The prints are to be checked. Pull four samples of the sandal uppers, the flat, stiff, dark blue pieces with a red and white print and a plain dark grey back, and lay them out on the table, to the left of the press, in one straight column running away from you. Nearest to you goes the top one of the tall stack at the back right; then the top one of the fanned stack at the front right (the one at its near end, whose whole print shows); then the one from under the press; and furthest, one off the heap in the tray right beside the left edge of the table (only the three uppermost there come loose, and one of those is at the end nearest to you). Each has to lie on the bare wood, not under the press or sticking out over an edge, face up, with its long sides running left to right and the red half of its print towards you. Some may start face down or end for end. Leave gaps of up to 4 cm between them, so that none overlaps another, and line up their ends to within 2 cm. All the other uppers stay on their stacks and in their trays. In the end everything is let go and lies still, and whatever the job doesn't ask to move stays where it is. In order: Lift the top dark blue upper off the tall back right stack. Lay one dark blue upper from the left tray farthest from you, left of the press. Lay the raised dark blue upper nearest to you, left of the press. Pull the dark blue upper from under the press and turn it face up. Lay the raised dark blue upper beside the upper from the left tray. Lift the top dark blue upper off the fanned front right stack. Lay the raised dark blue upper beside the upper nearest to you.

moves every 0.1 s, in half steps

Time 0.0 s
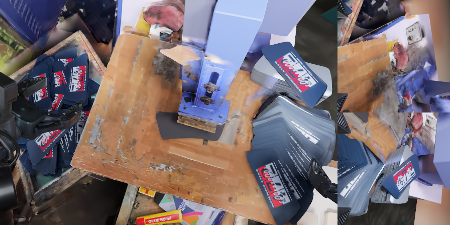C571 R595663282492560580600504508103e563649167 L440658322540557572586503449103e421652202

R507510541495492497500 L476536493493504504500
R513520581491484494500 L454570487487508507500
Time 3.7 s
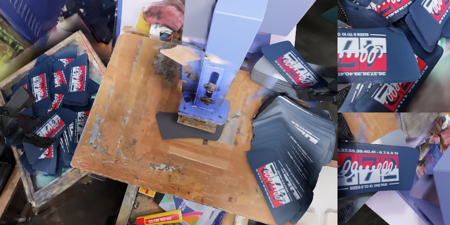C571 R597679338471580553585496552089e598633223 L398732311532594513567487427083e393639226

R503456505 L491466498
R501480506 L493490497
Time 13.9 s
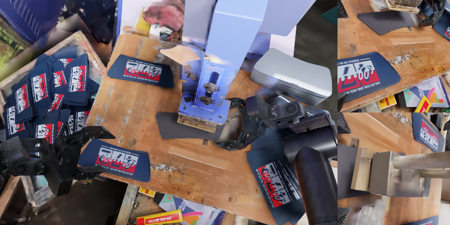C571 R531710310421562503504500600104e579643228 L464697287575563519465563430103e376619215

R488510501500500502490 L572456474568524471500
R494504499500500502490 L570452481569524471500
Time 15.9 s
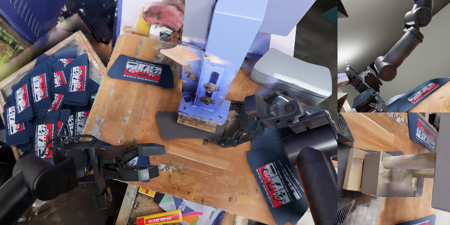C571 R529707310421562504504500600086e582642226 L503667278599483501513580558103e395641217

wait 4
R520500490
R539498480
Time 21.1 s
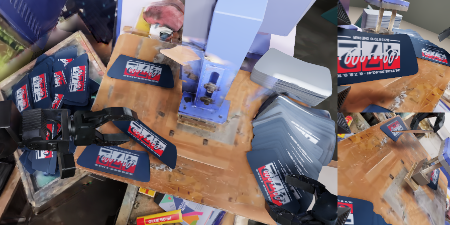C571 R565687264435559548574534558104e590629152 L477688305589545513465582455088e386630236

R551530463520520428500e432452402 L406568596425476532490
R536530447512524430500 L428566605425472532490
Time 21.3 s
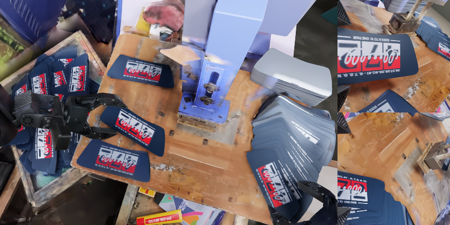C571 R572690261459571557585507552104e583624142 L467696314581558506462560430088e388629245

R526530441506528433500 L451560615425470532490
R518534441501530449500 L488548607433472531490
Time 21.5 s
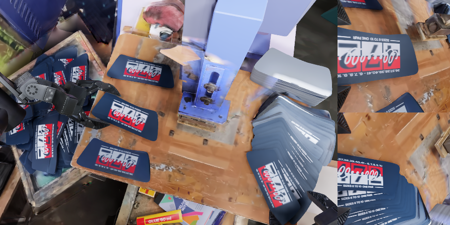C571 R577693256484576563589484542104e576618135 L461704323572569496464532412088e394630254

R517540447498532462500 L516536605443472529490
R507528468496520482500 L526522574460478523490
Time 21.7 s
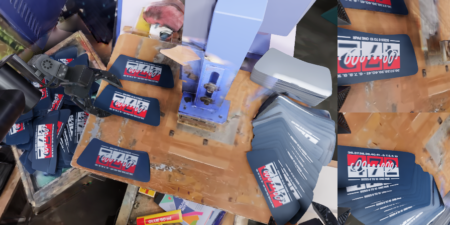C571 R580696251501577563590473533104e571616132 L462709332565575488471510405088e403631263

R485510489 L526514546473486518490
R494500499 L514506519488494509514
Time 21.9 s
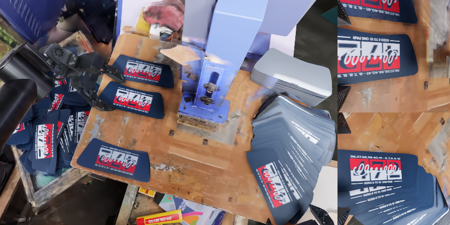C571 R579697251501578563591473532104e570616131 L463710335561577484474501403089e408631268

R496502501 L512496510498498500510
L503498503500500500507
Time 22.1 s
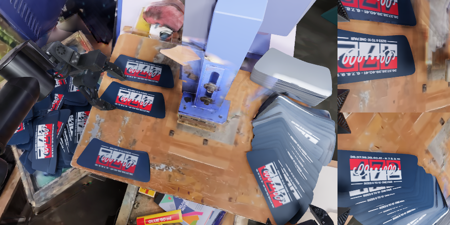C571 R579697251501578563591473532104e570616131 L464710336561577484475500403096e409631268

hold
hold
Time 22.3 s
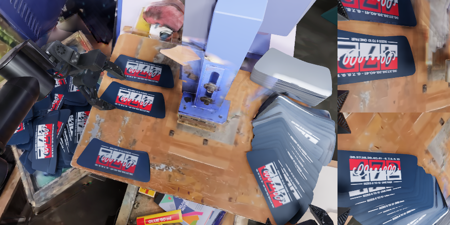C571 R579697251501578563591473532104e570616131 L464710336561577484475500403097e409631268

hold
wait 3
R501518514 L510478490498502498500
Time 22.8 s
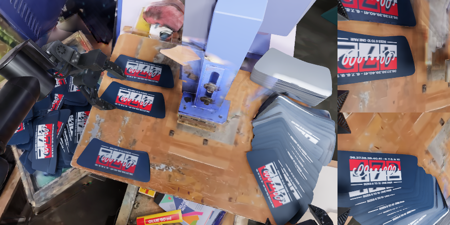C571 R579698251501578563591473532104e570617132 L465709335561577483474500403097e409631268

R502534528502498500500 L522458477495502497500
R504540536502498498495 L538452437499504496500
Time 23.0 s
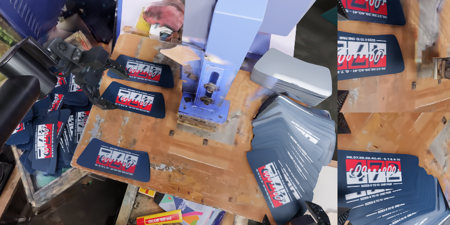C571 R579702254501578563591473532103e571620134 L468704333563576482474499403097e405630265

R504540538502500498495 L548458398502508500500
R502530530502500500493 L540460371504510501506
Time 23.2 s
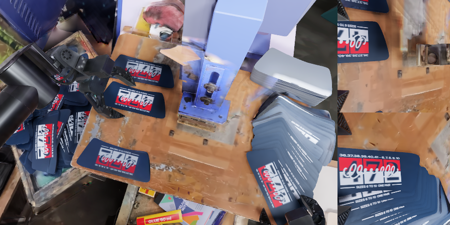C571 R579706257501577563591473532100e572624137 L474699323563576482472501404098e397630259

R503522522502500500495 L527454367509508502506
R503512514502500500489 L523454366511506504505
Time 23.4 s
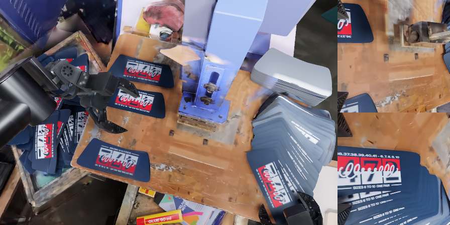C571 R579708259501577564591473532096e573626139 L478693311562577485470505405101e389627251

R502504508500500500491 L527454366511506506500
R501500504500500498483 L531468377511504506500
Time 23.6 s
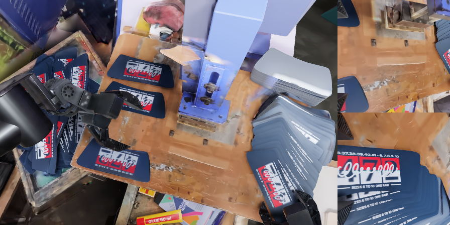C571 R579708259501577564591473532089e573627139 L481689299561579488469510405103e383623246

R500500502500500500487 L534478393509504506500e472484457
R502500500500500500491 L519492435503504503500e490500473
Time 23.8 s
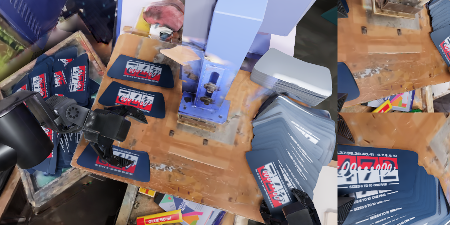C571 R579707260500577564591473532081e573627140 L484687290559580490468512406103e381621243

R505502497 L509496474
R503498495
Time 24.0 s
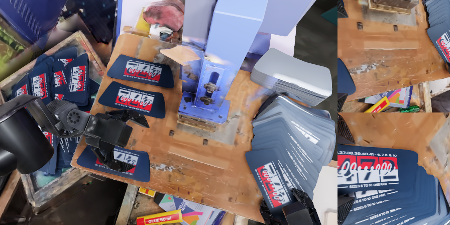C571 R579707260500577564591473532081e573627140 L484687288559580489467512406103e381621242

R503494495
R501482496
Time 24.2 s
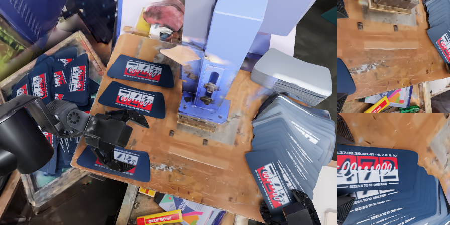C571 R578707259500577564591473532081e573626139 L484687288559580489467512406103e380621242

R500470498
R498454498
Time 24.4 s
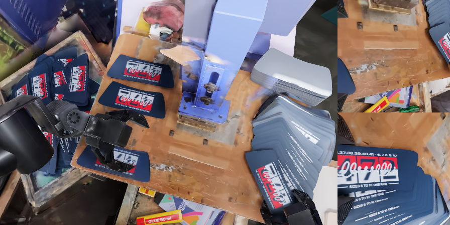C571 R578703259500577564591473532081e573625138 L484687288559580489467512406103e380621242

R497444497
R500462498
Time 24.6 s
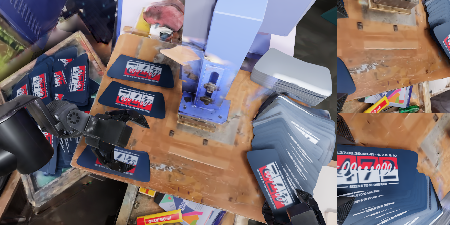C571 R577698259500577564591473532081e573624137 L484687288559580489467512406103e380621242

R502486500
R503498497
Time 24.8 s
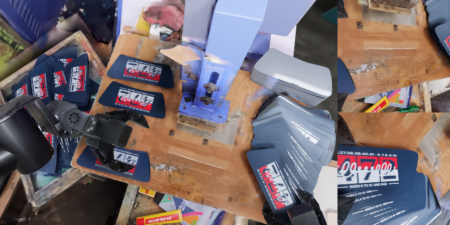C571 R577698259500577564591473532081e573624137 L484687288559580489467512406103e380621242

R504498499
R504498499
R504498501
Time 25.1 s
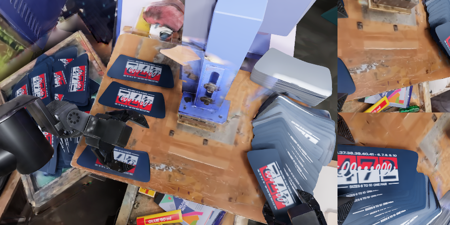C571 R577698259501577564591473532081e573624137 L484687288559580489467512406103e380621242

hold
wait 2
R466488505505482503500
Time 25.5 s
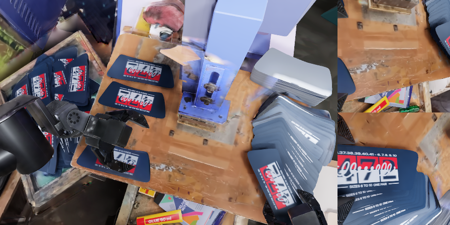C571 R576697259499576565590473534081e574623137 L484687288559580489467512406103e380621242

R431478513507462505500
R399492515500446510500
